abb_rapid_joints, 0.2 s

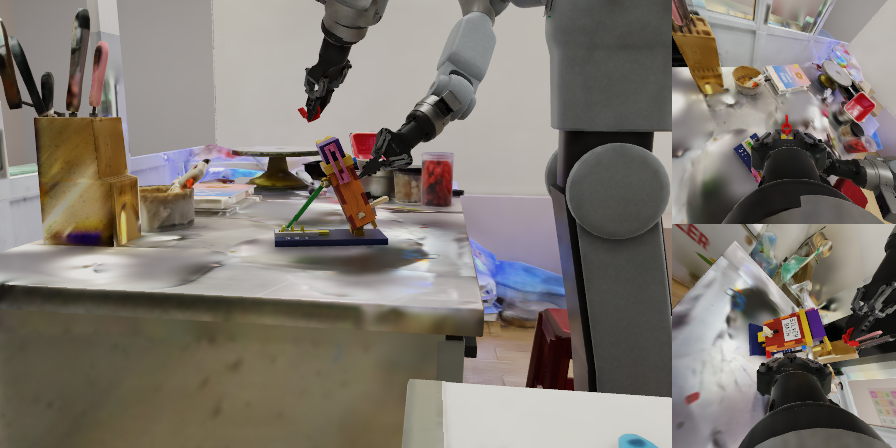R joints -149 -31 62 122 15 -10 22, 419 -99 110, 60 61 -52, 65 1 76, 0. L joints 133 54 -82 -110 -146 13 -20, 498 -53 233, 37 -56 -74, -47 -80 37, 24. Camera 256 1110 236, 17 -97 -18, -99 -17 0
T_ROB_R: MoveAbsJ [-148.9,-30.6,61.8,122.5,14.6,-10.2,22.2], vmax, fine, tool0;
T_ROB_R: g_MoveTo 0.0;
T_ROB_L: MoveAbsJ [132.6,54.4,-82.3,-109.7,-145.6,12.8,-19.7], vmax, fine, tool0;
T_ROB_L: g_MoveTo 24.4;

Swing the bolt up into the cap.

T_ROB_R: MoveAbsJ [-149.7,-31.6,62.3,121.9,15.2,-10.4,22.8], vmax, fine, tool0;
T_ROB_L: MoveAbsJ [132.7,54.3,-82.4,-109.7,-145.5,12.9,-19.8], vmax, fine, tool0;
T_ROB_L: g_MoveTo 0.0;
